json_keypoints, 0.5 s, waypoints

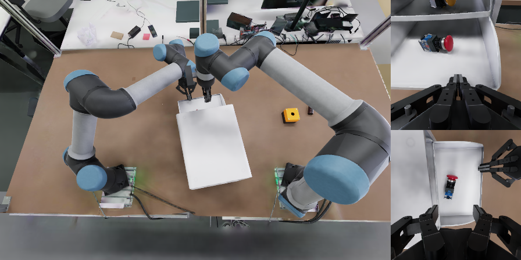R 370 -18 343, 0 0 -100, 99 14 0, 58. L 450 73 177, -79 -20 -57, -23 97 -3, 1. Camera -43 -1 1033, 32 4 -95, 0 -100 -5
{"right": {"points": [369.9, -17.3, 463.2, 331.0, -23.3, 343.3, 408.4, -12.0, 343.1]}, "left": {"points": [545.3, 97.4, 245.7, 447.6, 83.3, 176.6, 452.4, 62.6, 177.3]}}

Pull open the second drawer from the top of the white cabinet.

{"right": {"points": [375.9, -11.9, 461.4, 337.4, -19.1, 341.4, 414.2, -5.2, 341.3]}, "left": {"points": [611.2, 122.4, 249.8, 516.1, 96.9, 180.4, 522.1, 77.8, 182.1]}}
